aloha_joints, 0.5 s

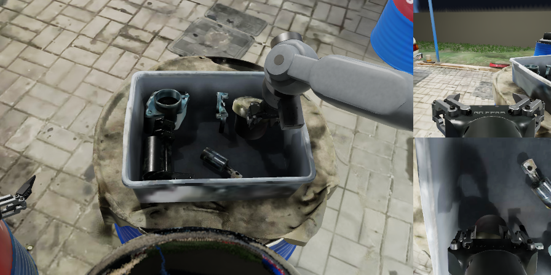R joints -135 -58 85 86 -23 39 -45, 598 -188 59, 28 2 -96, -11 99 0, 45. L joints 109 -61 -75 -134 -43 34 23, 424 338 148, 92 -27 -28, -27 -96 1, 102. Camera -1 4 848, 58 -6 -81, -3 -100 5
[1.911, -1.062, -1.310, -2.332, -0.753, 0.585, 0.395, 1.00, -2.354, -1.006, 1.476, 1.503, -0.407, 0.684, -0.788, 0.44]

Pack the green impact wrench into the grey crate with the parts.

[1.911, -1.062, -1.310, -2.332, -0.753, 0.585, 0.395, 1.00, -2.199, -0.947, 1.435, 1.633, -0.352, 0.718, -0.783, 0.43]
